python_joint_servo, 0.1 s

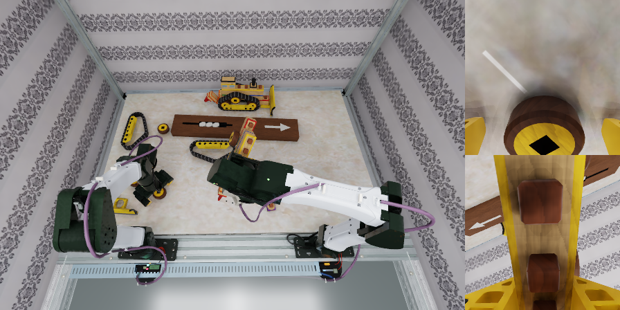R joints 71 86 82 -57 47 -100, 220 -19 253, 79 9 -60, 17 92 35, 31. L joints 2 81 39 -47 0 -51, 207 302 17, 2 1 -100, 76 -64 1, 85. Camera -102 2 848, 49 1 -87, -1 -100 -1
right.servo_j([1.245, 1.500, 1.431, -0.998, 0.818, -1.752])
right.gripper.move(0.031)
left.servo_j([0.028, 1.410, 0.683, -0.812, 0.000, -0.892])
left.gripper.move(0.085)

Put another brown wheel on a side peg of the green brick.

right.gripper.move(0.000)
left.servo_j([0.023, 1.425, 0.684, -0.814, 0.000, -0.895])
left.gripper.move(0.086)
